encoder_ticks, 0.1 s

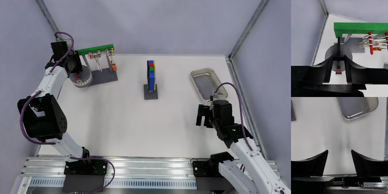R joints 12 43 29 -32 11 11, 223 -283 104, 71 -4 -71, -6 -100 0, 84. L joints 10 101 83 -20 -4 -2, 479 404 190, 76 20 -62, 26 -97 0, 36. Camera -110 12 854, 52 2 -85, 2 -100 -1
2180,2537,2374,1689,2170,2177,84,2164,3192,2989,1815,2007,2020,36

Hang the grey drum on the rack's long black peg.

2180,2537,2374,1689,2170,2177,84,2163,3217,2994,1824,2005,2018,0
